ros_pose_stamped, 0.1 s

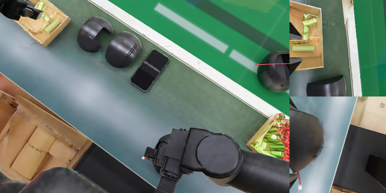R 199 -52 82, -8 -4 -100, -28 96 -1, 94. L 332 544 134, 45 -5 -89, -11 -99 0, 32. Camera 169 10 833, 19 14 -97, 58 -82 0
right_pose: {position: {x: 0.1992, y: -0.0516, z: 0.0820}, orientation: {x: 0.141, y: -0.989, z: 0.012, w: 0.043}}
right_gripper: {position: 0.0945}
left_pose: {position: {x: 0.3320, y: 0.5443, z: 0.1341}, orientation: {x: 0.971, y: -0.056, z: 0.232, w: 0.014}}
left_gripper: {position: 0.0317}

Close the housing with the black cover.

right_pose: {position: {x: 0.1993, y: -0.0517, z: 0.0817}, orientation: {x: 0.140, y: -0.989, z: 0.012, w: 0.043}}
right_gripper: {position: 0.0684}
left_gripper: {position: 0.0320}
